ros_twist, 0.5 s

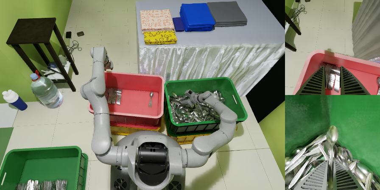R 634 -300 100, 38 40 -83, 80 -59 9, 12. L 749 346 382, 44 7 -89, 16 -99 1, 39. Camera -197 41 1481, 54 1 -84, 3 -100 1

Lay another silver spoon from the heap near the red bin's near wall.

right_twist: {linear: {x: -0.005, y: -0.003, z: 0.022}, angular: {x: 0.00, y: 0.00, z: 0.00}}
right_gripper: {position: 0.008}
left_twist: {linear: {x: 0.000, y: 0.000, z: 0.000}, angular: {x: 0.00, y: 0.00, z: 0.00}}
left_gripper: {position: 0.039}
